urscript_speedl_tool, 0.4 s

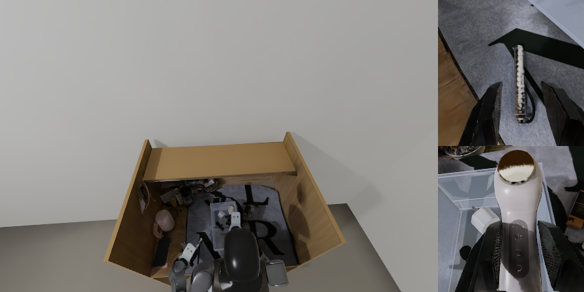R 60 1002 381, -9 54 84, 100 9 5, 30. L -151 1042 226, 31 67 67, 86 10 -50, 35. Camera 1111, -1 72 69, 100 2 0

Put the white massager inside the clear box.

speedl(in_tool([-0.088, -0.036, 0.032, 0.00, -0.08, -0.16]), a=5) # right
rq_move(255) # right
speedl(in_tool([0.000, 0.000, 0.000, 0.00, 0.00, 0.00]), a=5) # left
rq_move(145) # left
